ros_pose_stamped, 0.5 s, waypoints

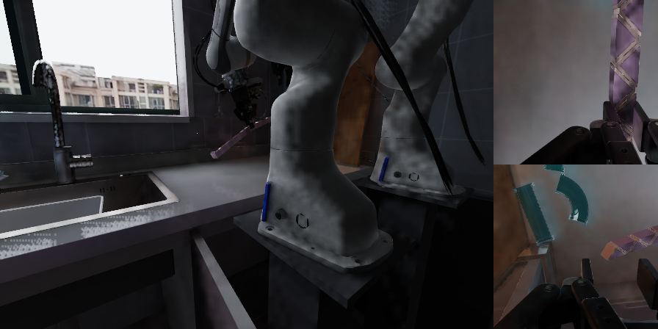R 459 -171 364, 0 0 -100, 13 99 0, 40. L 481 2 175, -5 -35 -94, -99 -9 9, 15. Camera -251 521 183, 81 -55 -19, -56 -83 0
right_pose: {position: {x: 0.4593, y: -0.1712, z: 0.3643}, orientation: {x: 0.066, y: 0.998, z: 0.001, w: 0.001}}
right_gripper: {position: 0.0395}
left_pose: {position: {x: 0.4811, y: 0.0019, z: 0.1751}, orientation: {x: 0.730, y: -0.659, z: 0.099, w: 0.150}}
left_gripper: {position: 0.0149}

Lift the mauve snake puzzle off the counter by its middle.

right_pose: {position: {x: 0.4592, y: -0.1700, z: 0.4025}, orientation: {x: 0.066, y: 0.998, z: 0.001, w: -0.001}}
right_gripper: {position: 0.0401}
left_pose: {position: {x: 0.4727, y: 0.0204, z: 0.2217}, orientation: {x: 0.604, y: -0.719, z: 0.227, w: 0.258}}
left_gripper: {position: 0.0001}
